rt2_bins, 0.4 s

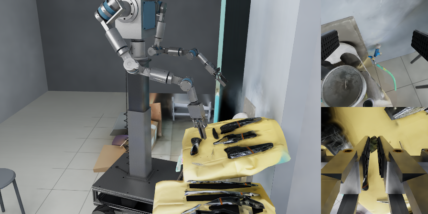R 537 -293 60, 28 8 -96, 91 -35 23, 10. L 564 396 201, 73 1 -68, -1 -100 -3, 92. Base. Camera 839 -1891 834, -32 88 -34, 94 34 0

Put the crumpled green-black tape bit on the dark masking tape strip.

0 104 204 126 128 129 128 255 128 128 128 128 128 128 3 128 128 128
